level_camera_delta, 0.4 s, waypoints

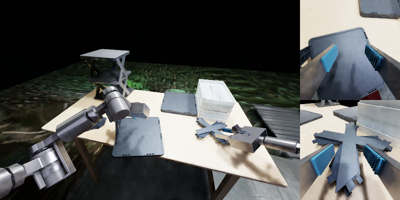R 380 501 459, -47 51 72, 84 0 55, 58. L -51 435 508, 25 80 55, 96 -13 -26, 58. Base. Camera 545, 0 54 84, 100 0 0

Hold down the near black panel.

R502488495500500500501 L499487501501489496499
